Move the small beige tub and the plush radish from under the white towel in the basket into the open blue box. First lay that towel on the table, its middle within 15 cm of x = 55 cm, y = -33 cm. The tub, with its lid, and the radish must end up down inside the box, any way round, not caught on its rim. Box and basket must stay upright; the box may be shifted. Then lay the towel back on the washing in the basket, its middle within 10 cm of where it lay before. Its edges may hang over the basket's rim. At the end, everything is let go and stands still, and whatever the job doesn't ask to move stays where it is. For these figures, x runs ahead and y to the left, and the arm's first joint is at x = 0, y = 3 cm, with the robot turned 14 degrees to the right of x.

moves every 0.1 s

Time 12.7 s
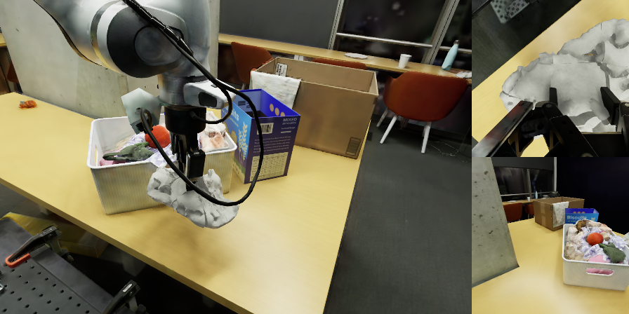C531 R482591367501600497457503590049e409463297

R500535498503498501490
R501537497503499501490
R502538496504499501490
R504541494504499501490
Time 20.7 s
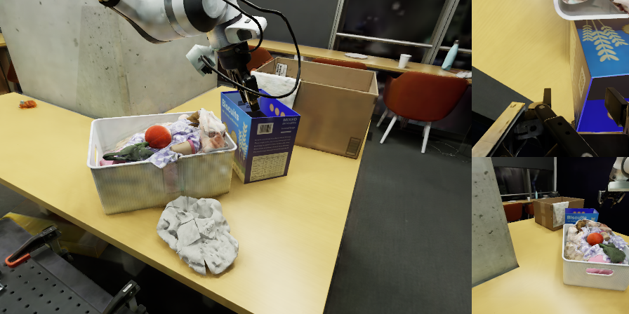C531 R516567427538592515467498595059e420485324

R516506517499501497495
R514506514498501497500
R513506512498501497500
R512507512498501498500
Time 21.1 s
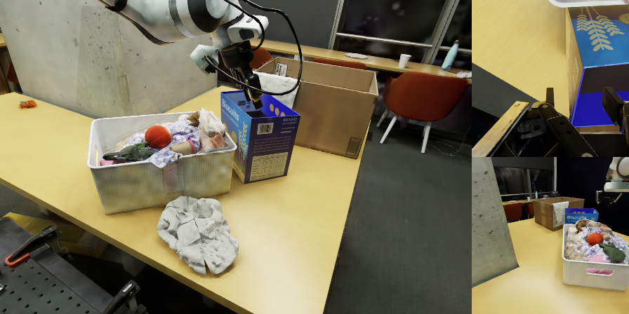C531 R519567431540590515468498595055e421488327

R511507511
R511507511498501498500
R510507508
R509508505
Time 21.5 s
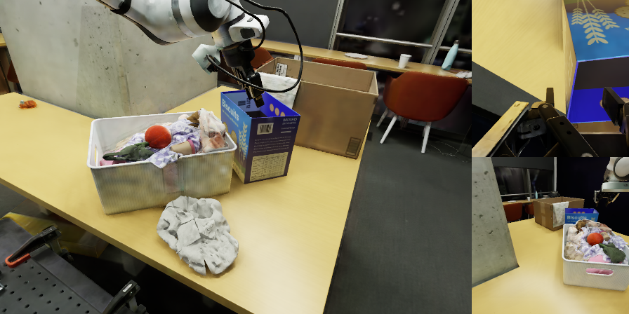C531 R520567433541590515468498595055e422491329

R508508503
R507508501
R506508500
R506508500
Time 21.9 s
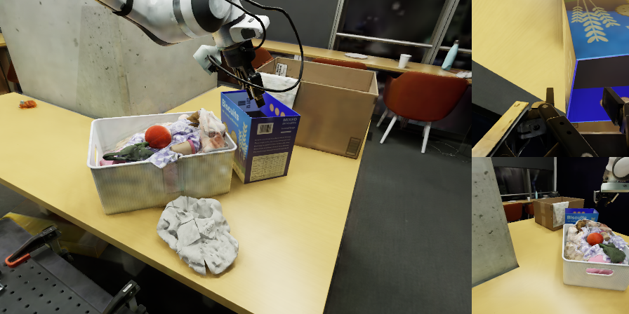C531 R521567434541590514469499595055e422492330

R505507500
R504505501
R502502500
hold
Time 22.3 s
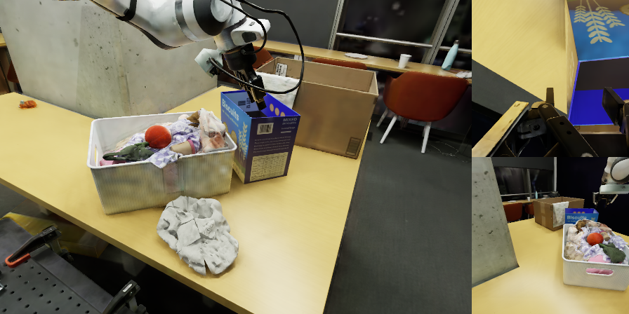C531 R522569434542590513469501595055e423494331

hold
hold
hold
hold
hold
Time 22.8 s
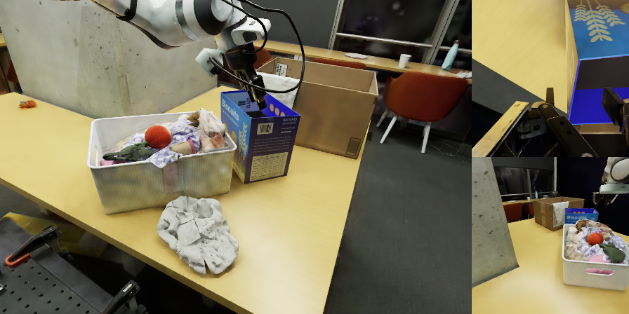C531 R522569434542590513469501595055e423495331

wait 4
R504510502
R509520505
R514530507
R517534511
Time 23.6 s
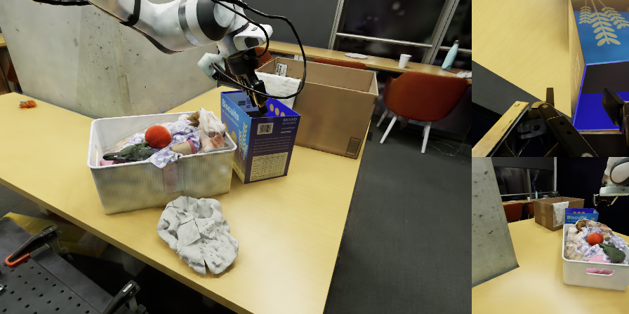C531 R523573433541590512470502595055e424497331

R516529513502500500500
R515525514
R513520515
R511517515503499499500
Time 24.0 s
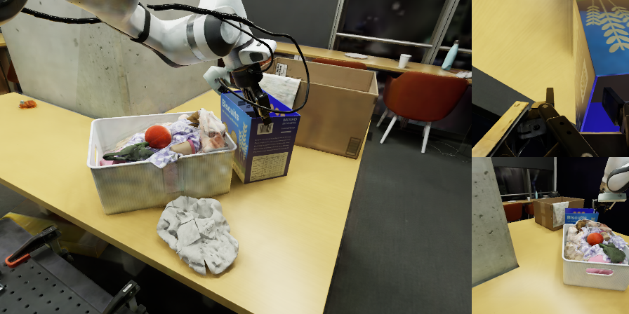C531 R527580434541590510470503595055e427503333

R510514514503499499500
R509513513503499500500
R508512513503499500500
R508512512503499500500
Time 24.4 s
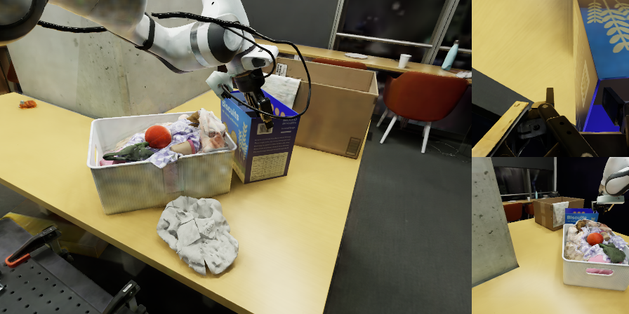C531 R529583435542590510470503595055e429506334

R507512511503499500500
R506512511503499500500
R505510511503499500500
R503507511503499500460
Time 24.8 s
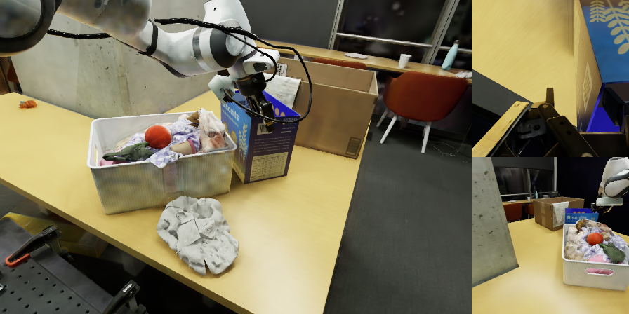C531 R530586435542590510471503596053e429509335

R503505510503499501460
R502504509503499501460
R502504509503499501460
R501504508503499501467
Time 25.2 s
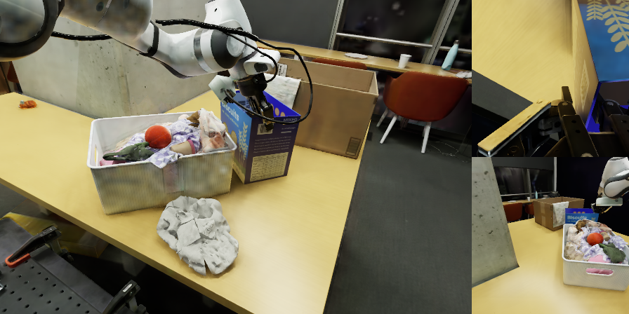C531 R530586436542590511471502596019e430510335

R500504507502499501477
R501504505502499500486
R501503503501499500494
R501503501500499500494
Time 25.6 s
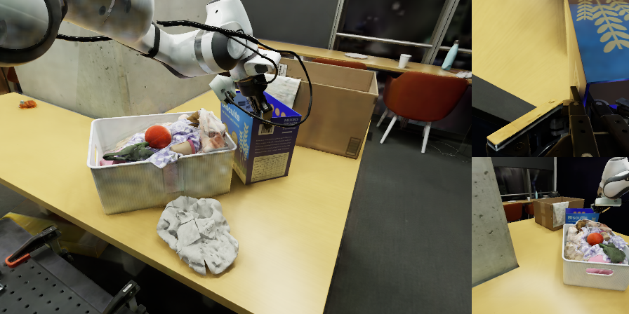C531 R531586437542590513471500596005e430511335

R500503501500498500495
R500503500
R499503500
R498502499
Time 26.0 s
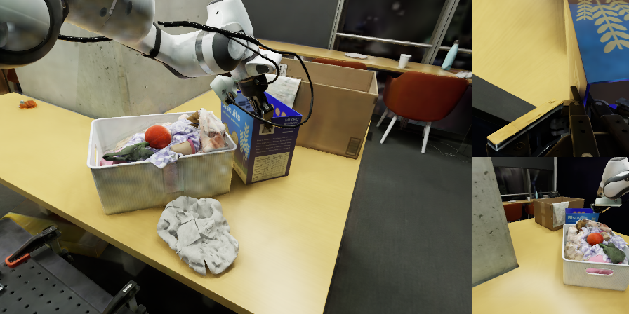C531 R531586438542590514470499595005e431512335

R498502499
R498502499
R498502499
R498502499
R498502499
R498502499
R498502499
R498502499
R498502499
R498502499
R498502499
R498502499
R498502499
R498502499
R502493492499501500495
R507484485
R514485473499502500495
R522485460499503500495
